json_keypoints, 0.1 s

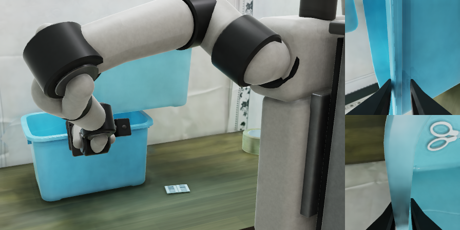R 520 -113 380, 27 7 -96, 20 97 12, 17. L 466 243 180, 89 -19 -42, -41 9 -91, 23. Camera -472 627 539, 78 -56 -29, -58 -81 0
{"right": {"points": [488.1, -121.2, 495.3, 516.7, -131.3, 377.8, 523.9, -95.2, 382.3]}, "left": {"points": [359.3, 265.7, 230.1, 457.3, 245.4, 160.4, 474.7, 241.3, 199.4]}}

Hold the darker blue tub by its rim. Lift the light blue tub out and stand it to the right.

{"right": {"points": [482.4, -152.1, 499.7, 513.7, -152.4, 383.4, 517.7, -133.0, 386.2]}, "left": {"points": [356.3, 265.7, 231.9, 455.2, 245.2, 163.7, 472.0, 241.4, 202.4]}}
